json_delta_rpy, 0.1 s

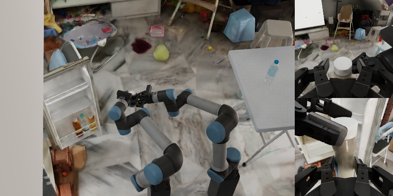R 397 357 898, 32 85 -43, 94 -35 0, 38. L 392 369 977, 81 -46 -37, -50 -87 0, 57. Camera -1178 539 2800, 64 -11 -76, -17 -98 0

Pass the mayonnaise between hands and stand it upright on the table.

{"right": {"position": {"x": 44.4, "y": -27.7, "z": -5.2}, "rotation": {"roll": -0.6, "pitch": 0.7, "yaw": -6.3}, "grip": 0.00}}
